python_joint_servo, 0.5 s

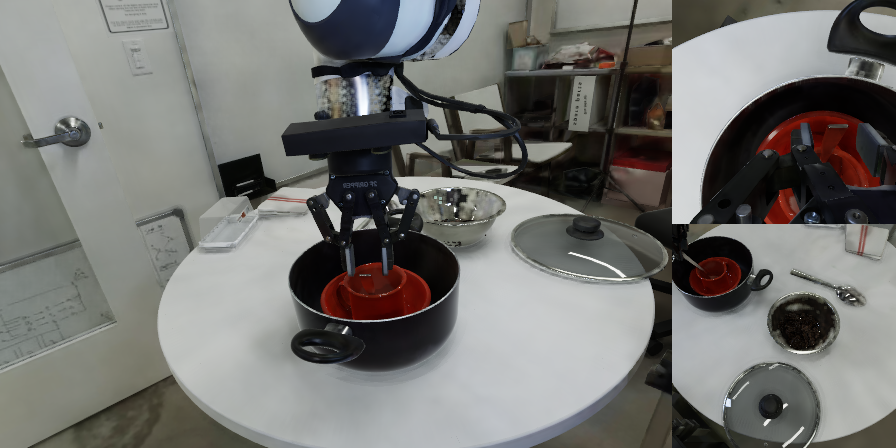R joints 33 29 -12 -121 29 141 54, 506 231 153, -15 19 -97, 83 56 -2, 38. Camera 234 529 400, 66 -62 -42, -72 -69 -12
arm.servo_j([0.578, 0.506, -0.213, -2.105, 0.513, 2.464, 0.951])
arm.gripper.move(0.038)

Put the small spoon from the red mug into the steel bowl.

arm.servo_j([0.561, 0.574, -0.185, -2.075, 0.541, 2.516, 0.909])
